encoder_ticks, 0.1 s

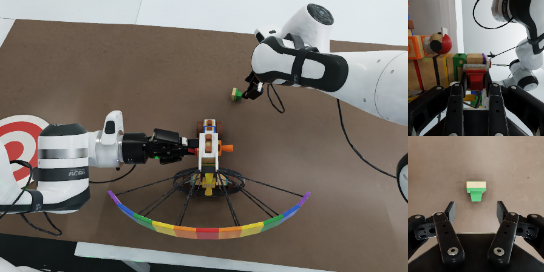R joints 16 26 9 -101 21 142 -70, 624 -56 62, 8 37 -92, 99 -15 3, 60. L joints -28 -14 6 -162 -111 104 61, 340 71 185, 12 -99 0, 0 0 100, 31. Camera -7 8 859, 49 6 -87, 10 -99 -1
2233,2349,2151,895,2286,3660,1247,60,1725,1886,2112,205,789,3226,2740,31

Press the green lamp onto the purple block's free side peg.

2239,2380,2156,930,2286,3647,1261,61,1725,1886,2112,206,789,3226,2740,1
